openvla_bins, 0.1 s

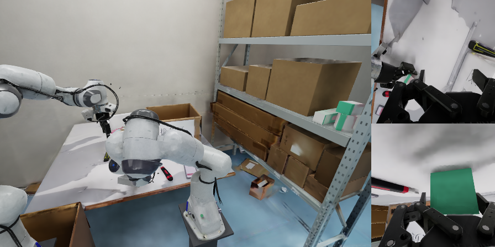R -286 297 1190, 18 28 94, -97 -10 22, 88. L -488 76 1117, 0 91 41, -60 -33 73, 88. Camera 808, 0 -91 -41

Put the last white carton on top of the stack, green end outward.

128 127 129 128 128 126 255 128 128 128 128 128 128 255
